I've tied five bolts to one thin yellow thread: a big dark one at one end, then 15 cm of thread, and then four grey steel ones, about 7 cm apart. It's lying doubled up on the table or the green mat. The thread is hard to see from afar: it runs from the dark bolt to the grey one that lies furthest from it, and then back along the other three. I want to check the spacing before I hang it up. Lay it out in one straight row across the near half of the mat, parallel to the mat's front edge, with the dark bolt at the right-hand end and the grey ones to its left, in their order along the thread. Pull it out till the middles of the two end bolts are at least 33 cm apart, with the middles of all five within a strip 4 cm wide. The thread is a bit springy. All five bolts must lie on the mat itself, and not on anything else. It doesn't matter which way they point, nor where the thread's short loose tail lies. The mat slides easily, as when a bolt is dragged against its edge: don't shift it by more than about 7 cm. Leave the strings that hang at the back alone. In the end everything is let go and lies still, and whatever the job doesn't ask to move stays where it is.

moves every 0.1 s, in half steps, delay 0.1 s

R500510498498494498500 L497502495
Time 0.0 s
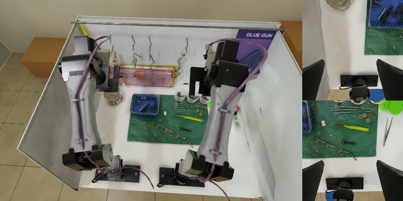C560 R552640338506586551600497492087 L453646345503588547600499495087

R499520496495488497500 L495504489
R496538493492476494493 L490506482500498502500
R496546493493466489493 L486502474503496503500
R493552487493456489491 L480498464505494505500
R490550484493448489495 L476498458506494507500
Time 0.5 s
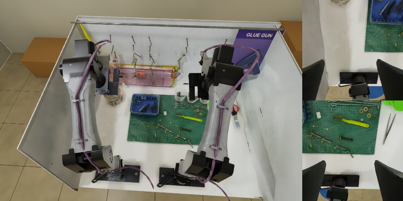C560 R553650337504590543600495502080 L452650342502590543600499497087

R486550485493444489492 L473502451504494507500
R487552489495444489494 L470506449504494507500
R486554491495442489492 L468510448504494509500
R485554489495442489495 L467510446504494509500
R485554489493442489492 L469510445504494509500
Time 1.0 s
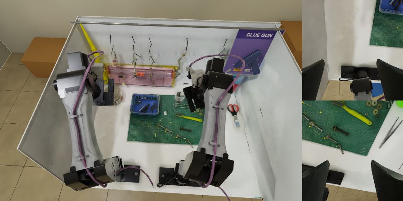C560 R552664334498595532594491532068 L447653331497591542600502503087

R488554490493442489494 L468510448502494510500
R488556492493442489492 L470510447502496510500
R490556492493444489495 L470512447502496510500
R492558492493444489492 L473512451502498508500
R494558493493444487494 L476510456502498508500
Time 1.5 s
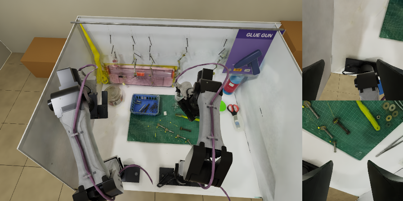C560 R550679331493598521578492562056 L441657319490591540599506510087

R497560495491444488492 L482506467501500506500
R497562497491444486495 L488506472
R499568496489446486492 L491504477503502503500
R499568496487448487494 L496502482
R502546498490460490500 L500498492
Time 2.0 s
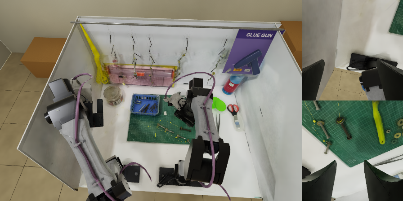C560 R549693329495599511554493584044 L436659312485591538599510513087

R502538500492464492495 L503498497
R501534504494468493495 L504498499
R500536502492470494500 L506496499
R500532500492472494500 L506496501
R498520502497478495500 L506496501
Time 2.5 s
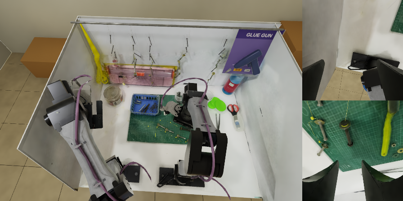C560 R549701329497600504537498593038 L436659312485591539599511512087

R498516502497482497500 L504496501
R498516502497484497500
R498520502497484497500
R498522502497482497500
R498520502495482497500
